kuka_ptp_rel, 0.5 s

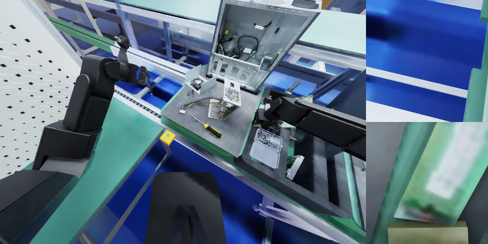R joints -36 60 61 -98 -79 -46 64, 488 -383 4, 7 -1 -100, -23 -97 -1, 41. L joints 29 -29 -18 107 37 8 -73, 629 217 199, 73 -25 -64, -32 -95 1, 93. Torso joints 31. Base. Camera 218 24 485, 51 -1 -86, 0 -100 0

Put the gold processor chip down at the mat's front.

R: PTP_REL {A1 -0.91, A2 0.18, A3 -0.24, A4 -1.80, A5 0.11, A6 -1.63, A7 3.26}
R: GRIP(22.1)
L: PTP_REL {A1 -0.70, A2 -4.26, A3 0.14, A4 3.68, A5 1.21, A6 5.22, A7 -0.56}
L: GRIP(94.1)
